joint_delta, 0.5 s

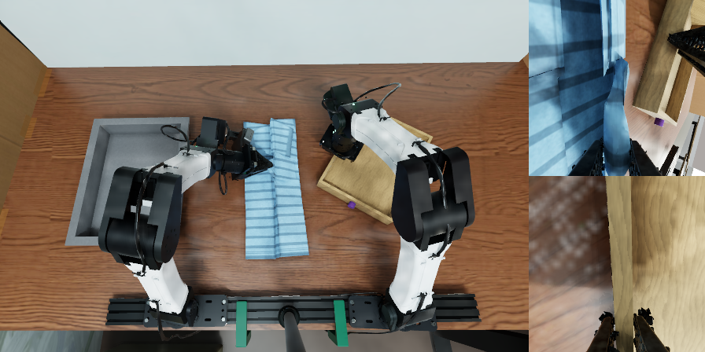R joints 17 124 90 -50 7 46, 422 -154 34, 13 -8 -99, -52 -85 0, 8. L joints -11 115 61 -12 53 -28, 368 47 61, 11 -83 -54, 4 -54 84, 11. Camera 64 35 799, 35 3 -94, 1 -100 -3

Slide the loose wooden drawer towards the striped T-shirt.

R508492489511521520492 L500497500496500501489
